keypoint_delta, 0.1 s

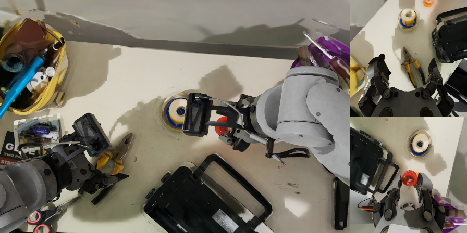R 96 817 147, -37 93 5, 16 1 99, 39. L -127 845 102, 62 67 40, 55 0 -84, 102. Camera 925, 0 98 20, 100 0 0

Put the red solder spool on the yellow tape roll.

R468510516506499542493498465 L500500500503499496498499504
